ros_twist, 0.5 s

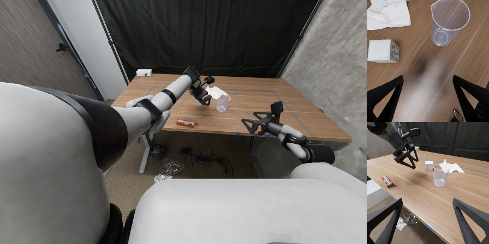R 471 -267 128, 83 52 -21, 53 -85 -1, 89. L 663 -71 95, 28 -50 -82, -87 -50 0, 89. Base. Camera 63 58 513, 70 -1 -72, 0 -100 1

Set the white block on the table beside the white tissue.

right_twist: {linear: {x: 0.000, y: 0.000, z: 0.000}, angular: {x: 0.00, y: 0.00, z: 0.00}}
right_gripper: {position: 0.089}
left_twist: {linear: {x: 0.000, y: 0.000, z: 0.000}, angular: {x: 0.00, y: 0.00, z: 0.00}}
left_gripper: {position: 0.089}
cmd_vel: {linear: {x: 0.049, y: 0.005}, angular: {z: 0.000}}
